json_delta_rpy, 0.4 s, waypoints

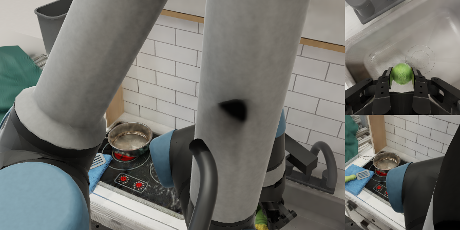R 336 -201 -9, 21 -14 -97, -56 -83 0, 31. Camera -151 -222 581, 73 32 -61, 40 -92 0

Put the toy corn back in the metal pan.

{"arm": {"position": {"x": -0.3, "y": 0.0, "z": 65.2}, "grip": 0.00}}
